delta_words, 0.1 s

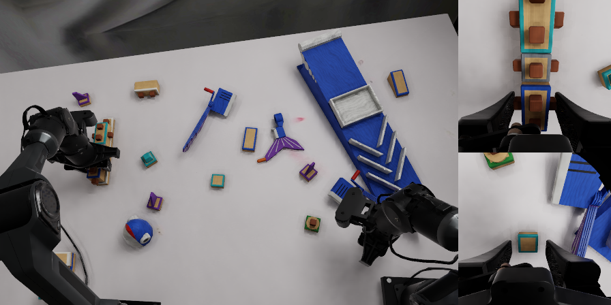R 226 802 162, -1 100 0, 55 0 84, 48. L -412 798 342, -1 100 -1, 100 1 4, 54. Camera 843, -9 91 41, 99 10 0

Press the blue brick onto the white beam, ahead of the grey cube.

R right 0 tipaway 0 L right 6 down 4 away 1 tipaway 0 close 41
